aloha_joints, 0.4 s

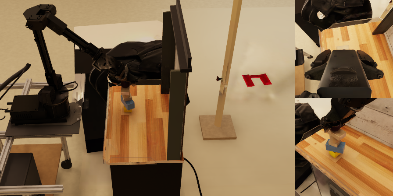R joints -15 -4 42 -138 -62 63, 243 34 139, 13 59 -80, 98 -21 0, 51. Camera 248 -1024 966, 5 76 -65, 100 -7 0
[-0.267, -0.078, 0.729, -2.401, -1.088, 1.107, 0.98]

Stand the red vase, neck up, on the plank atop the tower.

[-0.395, -0.146, 0.653, -2.478, -1.261, 1.097, 1.00]
